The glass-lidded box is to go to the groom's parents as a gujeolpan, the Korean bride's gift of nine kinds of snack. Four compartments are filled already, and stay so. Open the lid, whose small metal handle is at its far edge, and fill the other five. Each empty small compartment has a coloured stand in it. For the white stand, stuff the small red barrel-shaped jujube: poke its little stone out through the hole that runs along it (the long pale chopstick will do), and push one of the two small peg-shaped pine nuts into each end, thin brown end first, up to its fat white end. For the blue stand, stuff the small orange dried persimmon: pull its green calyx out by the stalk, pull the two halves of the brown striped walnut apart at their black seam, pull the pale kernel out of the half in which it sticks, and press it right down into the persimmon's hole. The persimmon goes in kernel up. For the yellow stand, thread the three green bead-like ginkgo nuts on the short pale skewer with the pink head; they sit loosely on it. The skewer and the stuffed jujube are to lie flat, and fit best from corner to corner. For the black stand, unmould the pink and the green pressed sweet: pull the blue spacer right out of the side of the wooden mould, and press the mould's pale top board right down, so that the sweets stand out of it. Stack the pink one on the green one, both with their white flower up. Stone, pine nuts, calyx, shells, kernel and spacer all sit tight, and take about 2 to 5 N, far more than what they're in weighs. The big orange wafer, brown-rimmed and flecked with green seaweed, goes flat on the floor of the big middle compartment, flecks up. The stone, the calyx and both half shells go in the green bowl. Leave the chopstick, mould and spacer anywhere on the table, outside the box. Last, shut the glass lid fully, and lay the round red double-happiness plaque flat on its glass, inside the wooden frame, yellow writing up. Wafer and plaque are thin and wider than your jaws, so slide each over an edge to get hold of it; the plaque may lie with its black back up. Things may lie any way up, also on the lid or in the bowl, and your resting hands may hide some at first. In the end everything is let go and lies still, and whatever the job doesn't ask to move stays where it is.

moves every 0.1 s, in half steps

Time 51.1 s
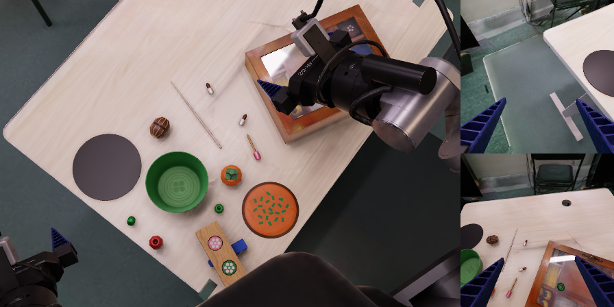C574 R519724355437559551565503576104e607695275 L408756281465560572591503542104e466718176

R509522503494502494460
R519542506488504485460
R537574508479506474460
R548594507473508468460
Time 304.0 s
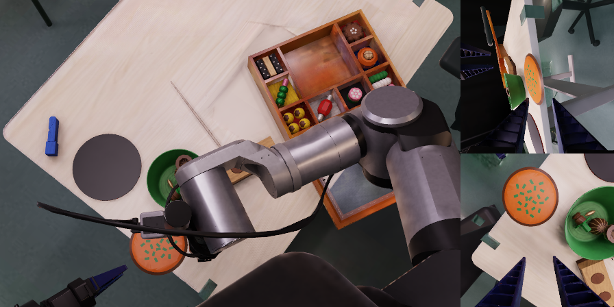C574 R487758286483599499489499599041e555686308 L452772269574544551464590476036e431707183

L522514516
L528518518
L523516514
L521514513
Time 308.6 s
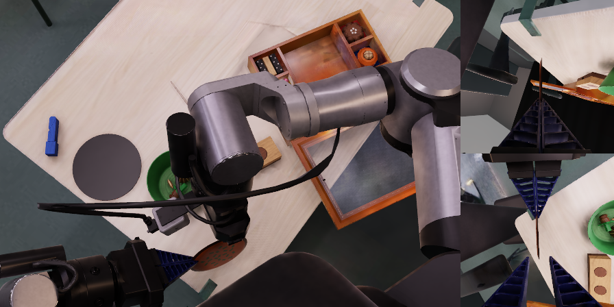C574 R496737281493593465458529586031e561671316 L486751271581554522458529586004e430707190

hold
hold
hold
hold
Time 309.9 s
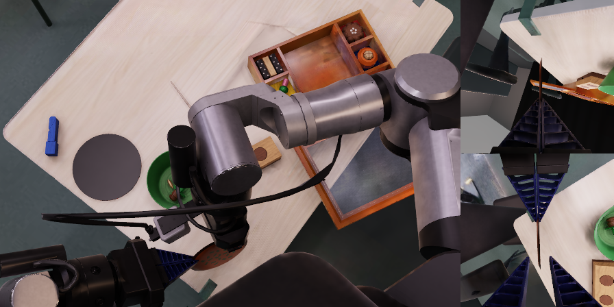C574 R496743279493593465457529586031e561674315 L487751272581554522457529586004e430707190

R499510496
R499510496
R500512494
R497512495
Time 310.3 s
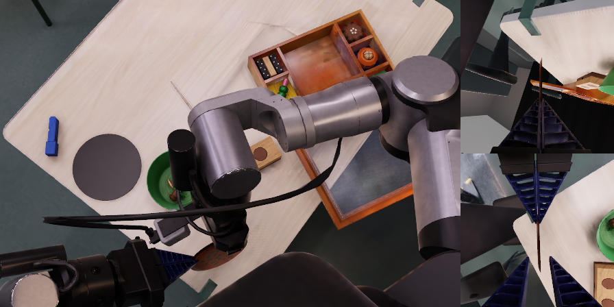C574 R496745278493593465457529586031e560675314 L487751271581554522457529586004e430707190

R499514496
R499508496
R501504498498498499470
R500500500500500500470
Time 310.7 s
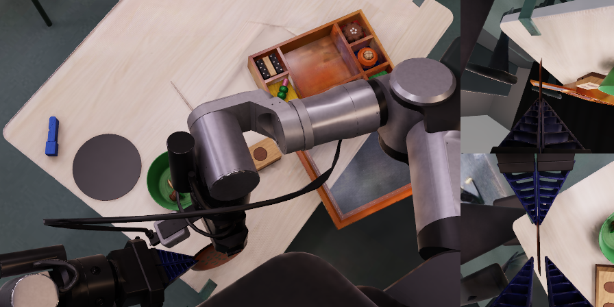C574 R496746278493593464457529585011e560676314 L487751272581554522457529586004e430707190

R500500500500500500482
hold
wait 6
L500500500500500500525
L500500500500500500525
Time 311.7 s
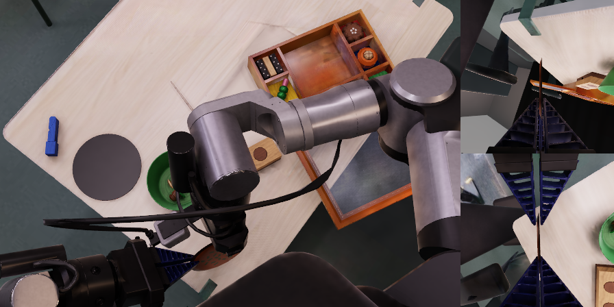C574 R496746277493593464457529585004e560676314 L487751272581554522457529586017e430707190

L500500500500500500519
hold
hold
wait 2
L485490495
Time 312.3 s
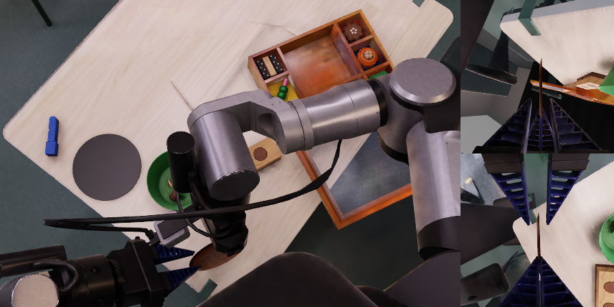C574 R496746278493593464457529585004e560676314 L486751271581554522458529586028e430707190

L467480491
L456474492
L458472493
R512494521495516503497 L475482498
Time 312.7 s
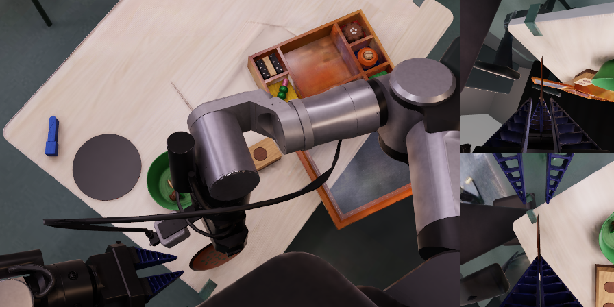C574 R496746278492593464458530586004e563675314 L479746269581554522457530585028e426704188

R525488544491532503497 L491492501
R543482569488548504497
R548478579485556508497
R551482587483558507497
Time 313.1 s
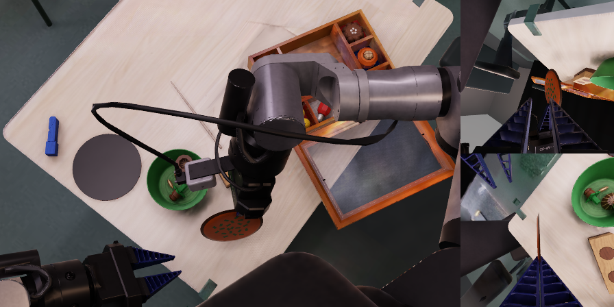C574 R504742292475588460487538592004e581670313 L479746269581554522457529586028e426704188

R551484588483560507497
R552488591483560507497
R555490590483560507497
R555494590484562505497e564484464
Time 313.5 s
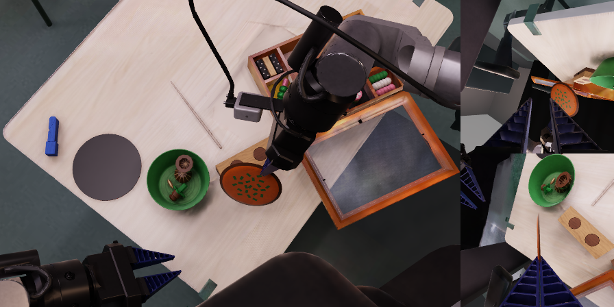C574 R513739307456582463519549585004e598664308 L479746269581554522457529586028e426704188

R554494592484560505497e554488465
R554496592483560507497
R555498594483560507497
R557502590484560505498
